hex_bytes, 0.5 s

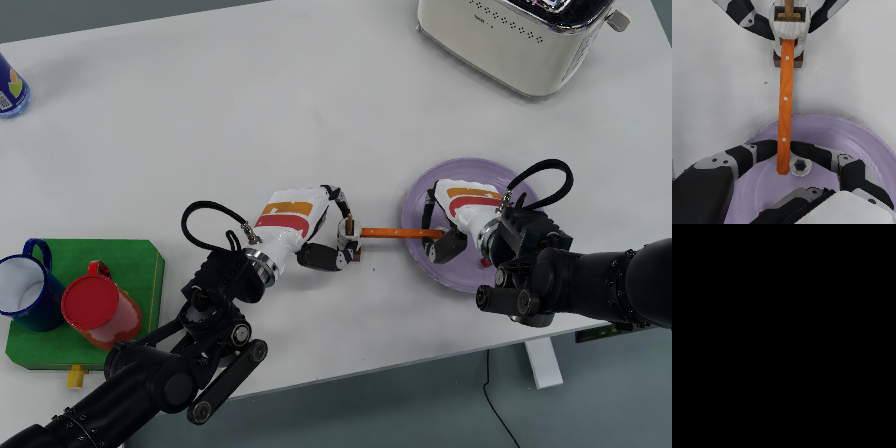R 115 885 338, -43 90 -6, -2 5 100, 9, tips -8 116 202, -9 149 204, -16 119 145, -37 124 145, -55 128 144. L 14 883 341, 70 71 1, 3 -4 100, 30, tips -16 119 185, -11 177 185, 1 134 131, 21 141 129, 39 150 128. Camera 948, 0 93 37, 100 0 0

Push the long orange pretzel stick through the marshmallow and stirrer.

89E809841800800800FFF800800800800800800800800800800800800800800800800800800800800800C71800800800800800800800800800800800800800800800
